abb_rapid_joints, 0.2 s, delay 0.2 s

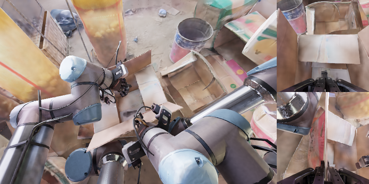R joints 30 -36 -132 -100 61 182, 153 7 463, 40 27 -88, 78 41 48, 5. L joints -77 -57 -135 -66 61 -98, 349 65 423, 28 -42 -86, -93 -35 -12, 0. Camera 75 0 941, 43 2 -90, 2 -100 -2
T_ROB_R: MoveAbsJ [30.2,-35.6,-132.3,-99.8,61.0,181.7], vmax, fine, tool0;
T_ROB_R: g_MoveTo 5.4;
T_ROB_L: MoveAbsJ [-76.8,-57.5,-135.3,-66.1,61.2,-97.7], vmax, fine, tool0;
T_ROB_L: g_MoveTo 0.2;

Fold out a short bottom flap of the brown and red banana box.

T_ROB_R: g_MoveTo 0.0;
T_ROB_L: MoveAbsJ [-76.5,-60.4,-142.1,-60.3,57.3,-96.6], vmax, fine, tool0;
T_ROB_L: g_MoveTo 0.1;
